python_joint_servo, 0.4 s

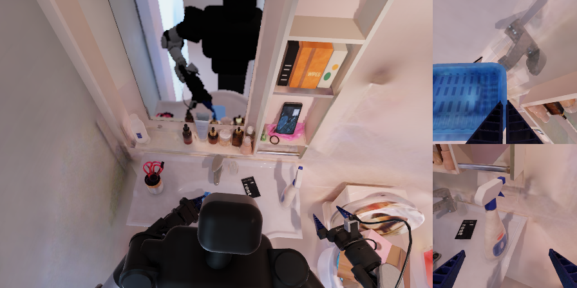R joints 75 -52 -51 -124 12 -42 -9, 241 -414 235, 88 38 -29, 39 -92 -1, 103. L joints 27 35 -21 -136 48 13 -18, 313 80 102, 80 -55 -25, 57 54 62, 6. Camera -112 0 1238, 53 3 -85, 8 -100 1
right.servo_j([1.316, -0.905, -0.885, -2.169, 0.211, -0.736, -0.160])
right.gripper.move(0.103)
left.servo_j([0.466, 0.603, -0.373, -2.371, 0.832, 0.224, -0.308])
left.gripper.move(0.006)

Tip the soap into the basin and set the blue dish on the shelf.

left.servo_j([0.477, 0.572, -0.355, -2.373, 0.883, 0.260, -0.250])
left.gripper.move(0.000)
